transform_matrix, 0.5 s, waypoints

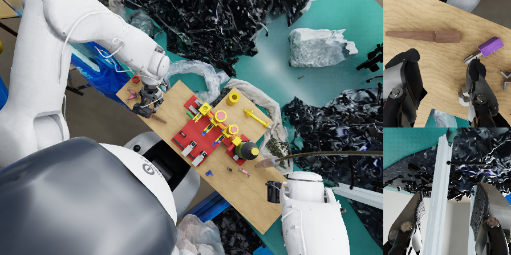R 411 -425 291, 28 -47 -84, 75 65 -11, 51. L 239 214 104, -47 -17 -86, -35 94 1, 46. Camera 241 -31 985, 6 6 -100, 69 -73 0
right matrix: -0.595 0.754 0.278 0.411 0.601 0.647 -0.469 -0.425 -0.534 -0.112 -0.838 0.291; gripper: 0.051
left matrix: -0.805 -0.354 -0.475 0.239 -0.309 0.935 -0.173 0.214 0.506 0.007 -0.863 0.104; gripper: 0.046

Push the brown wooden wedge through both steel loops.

right matrix: -0.592 0.760 0.269 0.415 0.601 0.638 -0.480 -0.424 -0.537 -0.122 -0.835 0.285
left matrix: -0.819 -0.335 -0.466 0.237 -0.291 0.942 -0.167 0.218 0.495 -0.001 -0.869 0.100; gripper: 0.048
